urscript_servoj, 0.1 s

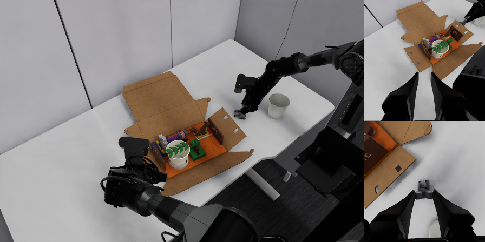R joints 6 97 -48 17 30 -46, 328 -237 55, 29 22 -93, 59 -81 0, 42. L joints 15 70 -39 -45 52 85, 267 245 171, 45 -46 -77, -72 -70 0, 26. Camera -128 424 879, 51 -40 -76, -62 -79 0
servoj([0.1012, 1.6944, -0.8303, 0.3029, 0.5194, -0.8006]) # right
rq_move(149) # right
servoj([0.2581, 1.2136, -0.6804, -0.7927, 0.9129, 1.4886]) # left
rq_move(189) # left

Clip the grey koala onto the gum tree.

servoj([0.1035, 1.6991, -0.8284, 0.2975, 0.5240, -0.7913]) # right
rq_move(255) # right
